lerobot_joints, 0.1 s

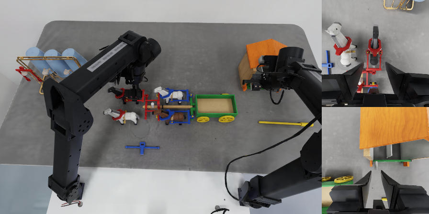R joints -11 99 71 -35 -5 -9, 404 -376 90, 43 -1 -91, -3 -100 0, 26. L joints -31 128 118 -86 -13 -126, 370 116 101, 2 24 -97, 100 6 4, 60. Camera 3 -16 717, 43 3 -90, 3 -100 -2
{"right_j1.pos": -11.2, "right_j2.pos": 98.8, "right_j3.pos": 70.6, "right_j4.pos": -35.0, "right_j5.pos": -4.9, "right_j6.pos": -8.8, "right_grip.pos": 28, "left_j1.pos": -31.1, "left_j2.pos": 127.6, "left_j3.pos": 118.2, "left_j4.pos": -85.6, "left_j5.pos": -12.9, "left_j6.pos": -126.1, "left_grip.pos": 66}

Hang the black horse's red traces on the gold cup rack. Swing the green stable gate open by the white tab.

{"right_j1.pos": -11.2, "right_j2.pos": 98.8, "right_j3.pos": 70.6, "right_j4.pos": -35.0, "right_j5.pos": -4.9, "right_j6.pos": -8.8, "right_grip.pos": 28, "left_j1.pos": -31.8, "left_j2.pos": 131.0, "left_j3.pos": 122.4, "left_j4.pos": -89.5, "left_j5.pos": -14.2, "left_j6.pos": -125.5, "left_grip.pos": 65}
